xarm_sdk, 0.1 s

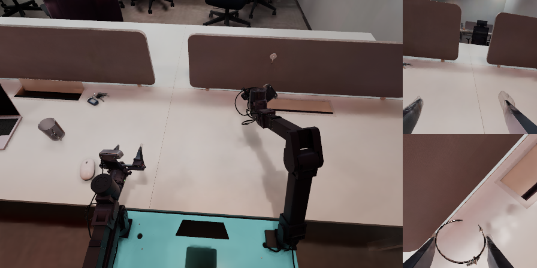R 586 -202 141, 88 -7 -46, -39 -67 -63, 54. L 245 295 180, 100 -7 -1, -7 -99 14, 88. Camera -153 3 877, 57 3 -82, 6 -100 1
right.set_servo_cartesian([585.9, -202.0, 141.4, -126.4, -38.5, -70.0])
right.set_gripper_position(518)
left.set_servo_cartesian([245.0, 295.1, 179.7, 92.6, -81.9, 83.4])
left.set_gripper_position(850)

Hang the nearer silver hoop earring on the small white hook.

right.set_servo_cartesian([613.5, -225.9, 155.4, -119.2, -41.3, -73.2])
right.set_gripper_position(466)
